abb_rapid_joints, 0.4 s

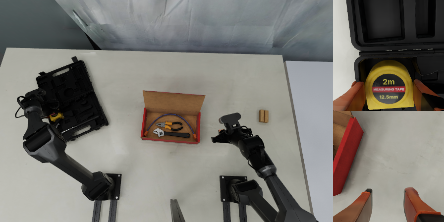R joints 13 66 -34 0 39 0, 238 -232 139, 39 10 -91, 26 -97 0, 36. L joints 44 128 -91 1 51 15, 334 599 42, 8 4 -100, 44 -90 0, 55. Camera 60 22 971, 31 0 -95, 2 -100 0
T_ROB_R: MoveAbsJ [13.4,65.6,-34.4,-0.3,39.0,0.4], vmax, fine, tool0;
T_ROB_R: g_MoveTo 36.1;
T_ROB_L: MoveAbsJ [43.9,127.6,-90.7,0.7,51.4,15.3], vmax, fine, tool0;
T_ROB_L: g_MoveTo 55.1;

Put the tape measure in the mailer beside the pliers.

T_ROB_R: g_MoveTo 36.0;
T_ROB_L: MoveAbsJ [44.0,123.5,-91.0,0.0,54.5,15.9], vmax, fine, tool0;
T_ROB_L: g_MoveTo 48.5;
